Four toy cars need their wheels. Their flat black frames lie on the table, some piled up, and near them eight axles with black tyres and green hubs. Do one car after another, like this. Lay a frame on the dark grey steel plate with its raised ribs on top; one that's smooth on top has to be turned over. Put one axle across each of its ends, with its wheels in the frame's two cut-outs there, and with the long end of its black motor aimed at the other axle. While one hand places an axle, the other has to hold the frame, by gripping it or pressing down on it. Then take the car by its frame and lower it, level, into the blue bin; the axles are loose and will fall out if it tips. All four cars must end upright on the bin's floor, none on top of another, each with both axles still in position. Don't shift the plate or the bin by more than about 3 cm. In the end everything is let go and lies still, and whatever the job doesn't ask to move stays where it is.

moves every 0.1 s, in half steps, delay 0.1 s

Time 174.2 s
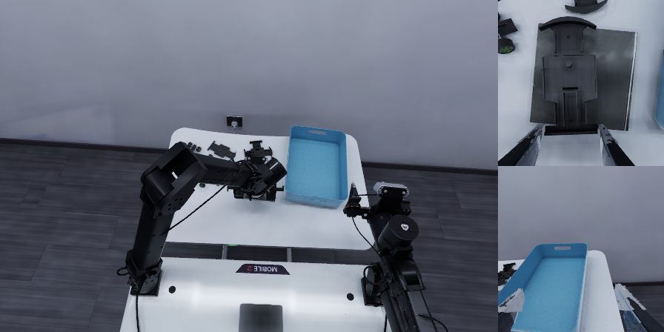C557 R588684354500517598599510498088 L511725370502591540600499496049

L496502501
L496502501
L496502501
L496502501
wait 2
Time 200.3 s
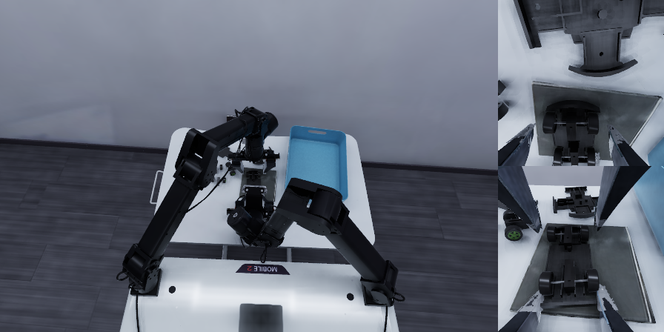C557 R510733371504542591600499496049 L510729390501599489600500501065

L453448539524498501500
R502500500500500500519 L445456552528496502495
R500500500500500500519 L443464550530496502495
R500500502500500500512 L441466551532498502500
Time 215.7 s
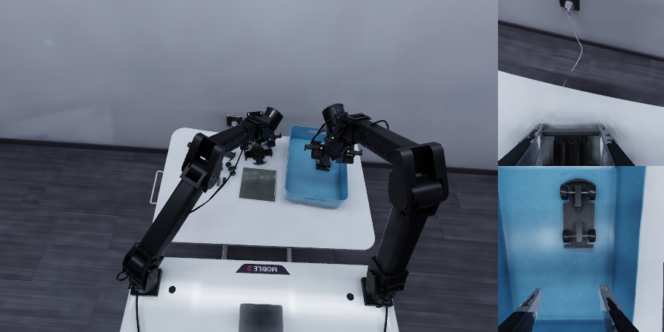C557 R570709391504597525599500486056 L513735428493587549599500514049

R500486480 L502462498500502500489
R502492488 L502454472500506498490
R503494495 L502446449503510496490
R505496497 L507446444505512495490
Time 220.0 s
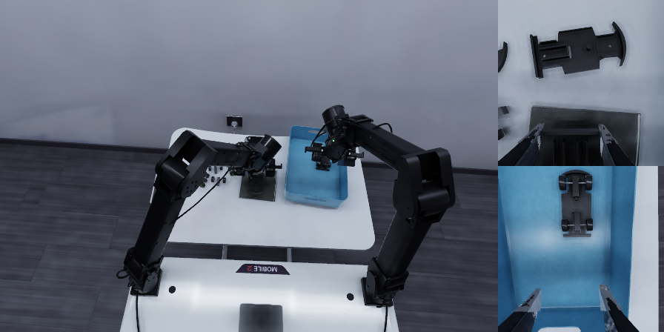C557 R570706387505597524599499484056 L512730395505589546600497495049

L498526498494500499490
L500516500
L498514500
L500510500498500500514
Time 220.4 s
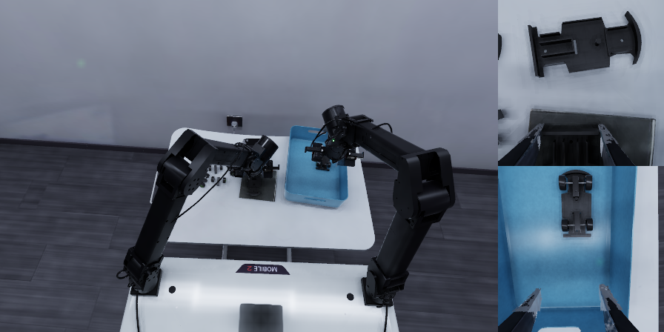C557 R570706387505597524599499484056 L511733395505590543600496496049

L500508500498500500510
L500508498498500502507
L500508498
L496494497
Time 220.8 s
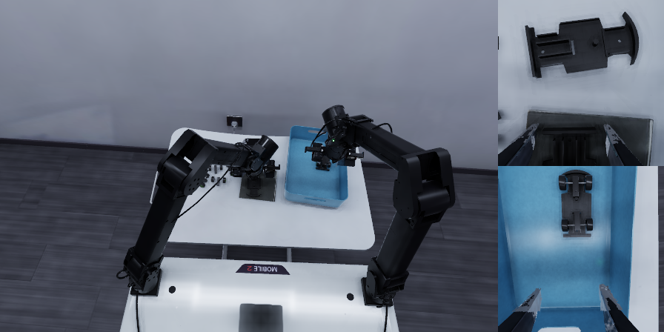C557 R570706387505597524599499484056 L512733395506590543600495496059

L495480497
R489500496504498499500 L486472499493514507500
R477500493510498500500 L481468502488528510500
R453504489520498500500 L478480498485534511500
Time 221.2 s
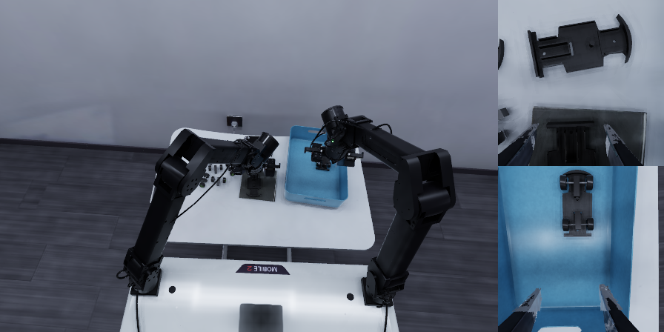C557 R568706386505596526599498485056 L511729395507591541599497490059

R438506485529498498500 L472492498485534513500
R441504490527498499500 L480498496488528510500
R442504492527500499500 L482498496488528510500
R438506492531500498500 L483498494488528510500
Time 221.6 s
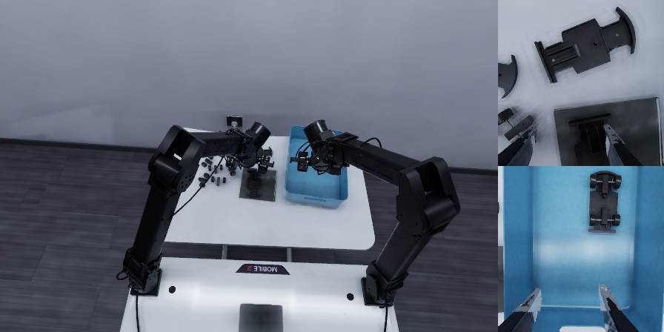C557 R558707383506592539599499488056 L506727396507594532596502473059

R437506487529500498500 L484498497488526510500
R437504489531500500500 L483502494488528510500
R435502489533500500500 L478504496486530509500
R439502490531500500500 L479508494485526511500
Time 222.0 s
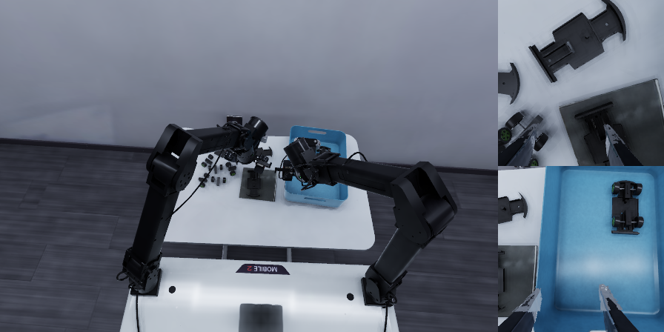C557 R545709379506583555600499490056 L505725396508596526590504456059

R439504490533500500500 L479508494485526511500
R437510487533502499500 L479510494485528511500
R440510486531500498500 L481510492486528509500
R439510488531500500500 L481508492486528509500
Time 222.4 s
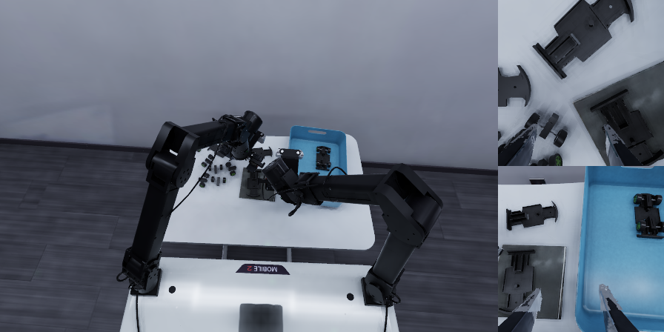C557 R533710375505572570600499493056 L500724397506598518582506443059

R439512488533502499500 L479508492485528511500
R440514486529502498500 L481508492486528509500
R442518486529500500500 L479510492485528511500
R441522488531500500500 L477510491483530511500
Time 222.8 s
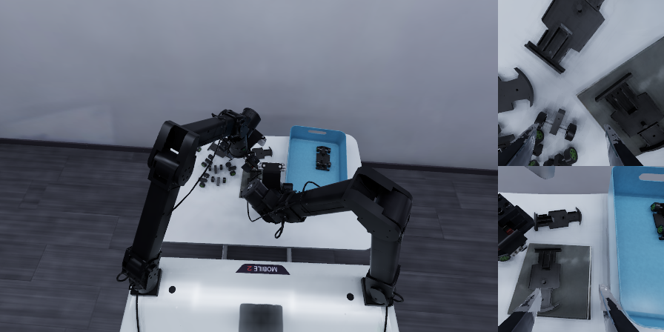C557 R521713372505558581600498495056 L498724397503599512570506429059

R449522488529500500500 L477508491485526511500
R463524492522502500500 L477508491486526509500
R476526499516502501500 L481508492486524509500
R482530500512502500500 L483510493486522509500
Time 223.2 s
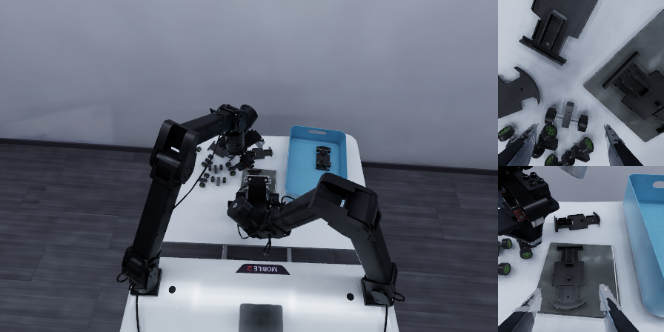C557 R511719369504545589600499496056 L494724398499600505556505417059

R492516500508502500500 L487510491489514506500
R498514502506502499500 L487510491491512506500
R502516502 L487510491491514506500
R504522503 L487510491491514506500
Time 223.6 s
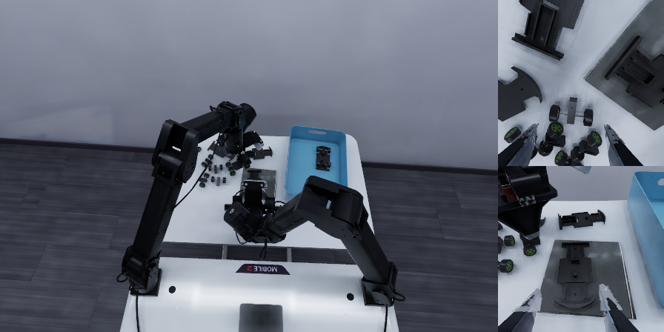C557 R509722369504543590600500496056 L493724398497600501549503413059

R504516503 L489510492491510504500
R504514503 L489510494493508505500
R504514503 L487512493493510505500
R505512503 L489516492493508505500
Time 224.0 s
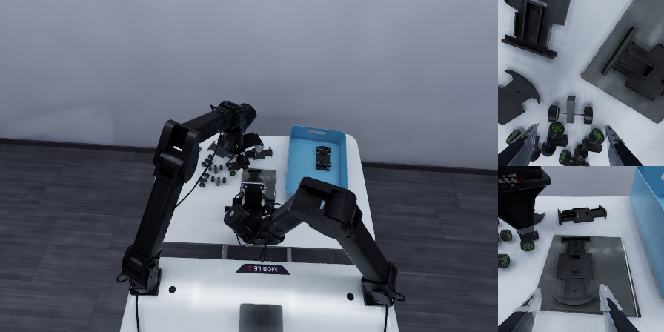C557 R509725369504542590600499496056 L492725397495600499543501410059

R505508503 L491518492493504505500
R505504503 L493516493495502503500
R506502501 L495512493
R504502501 L495510493
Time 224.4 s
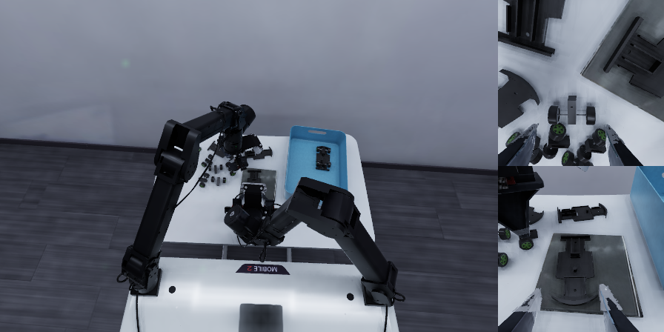C557 R509726369504542591600500496056 L491726397494600498540501409059

R504502501 L495508495
R506502501 L495506493
R506504501 L495506493
R506504501 L495506495
R506504501 L497506495
R506504501 L497504495
R506504501 L497504495
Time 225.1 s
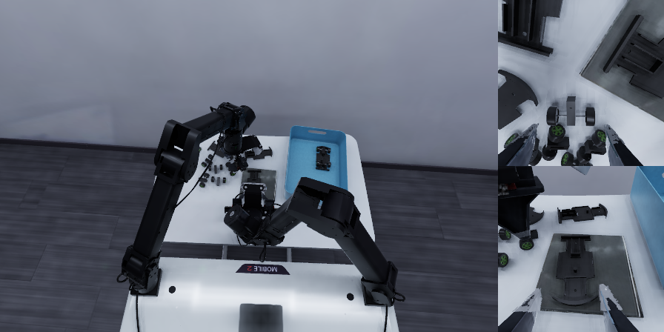C557 R509726369504542591600500496056 L491727397494600498540501408059

R506502501 L497506495
L495506493
L495506493
L495506493
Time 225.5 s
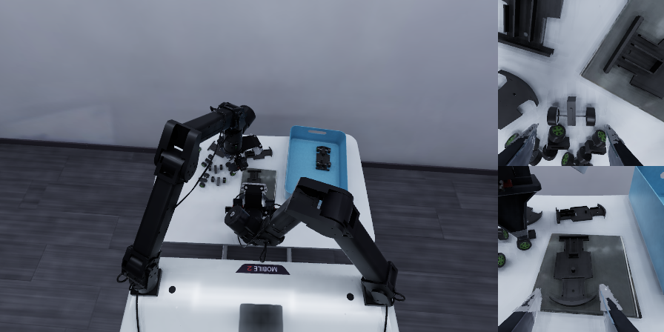C557 R510726370505542591600499495056 L491727397494600498540500408059

L497504495
L497504495
L497504495
L495506493
L495506493
L495506493
L495506493
L495506493
L495504495
L495504495
L497504493
L497504493
L497504495
L497504495
L497504495
R502512502 L493516496
R503524505500498500500 L488528498495498503500
R503528507 L490538498
R499528506 L492538498
R493522503 L496528499
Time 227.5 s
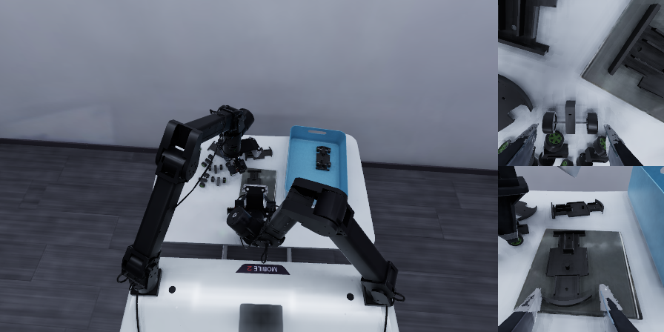C557 R511730370506541591600498495056 L489731397493600496541499409059

R491516502 L498522498
R491508502 L498514498
R494506501 L498512498
R494504499 L498508498498498500482
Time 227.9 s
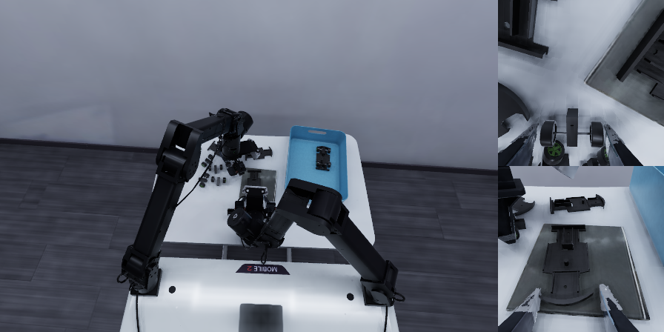C557 R511733371505541591600498495056 L489734397493600496541500409059

R494504499 L498506498498498500483
R494502499 L499506496498500500490
R494502499 L499504496498500502492
R494502499 L501488496498500502492
R494502499 L501472496498500500492
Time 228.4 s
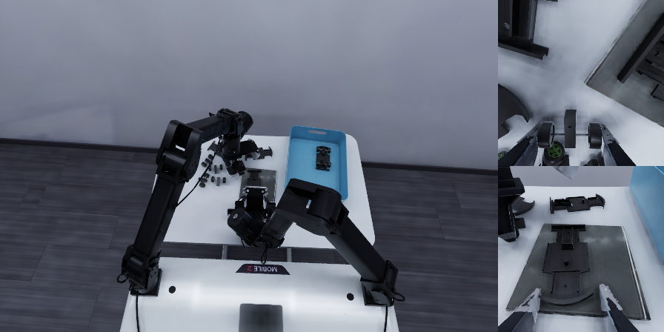C557 R511733371505541591600498495056 L489734397493600496541500409051

R494502499 L511460486498484500490
R494502499 L523452478500468498490
R496500499500498500480 L530462471502458498490
R498500500500498500480 L534476464500454498490
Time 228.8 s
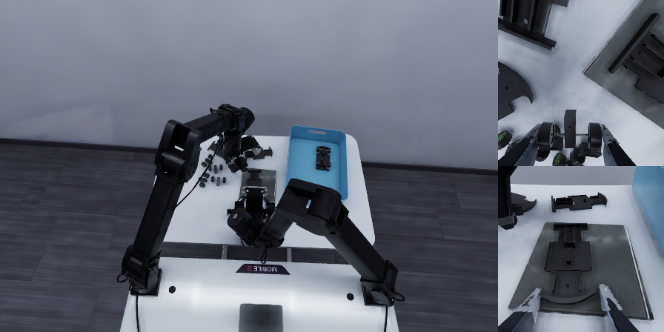C557 R510733371504541591600499496051 L491728396493600496551501414050

R498498500500498500489 L532490462498452498490
R500498500500500500492 L530492463498452498490
R500498500500500500492 L531492466500450498490
R500498500500500500493 L533494468502450498490
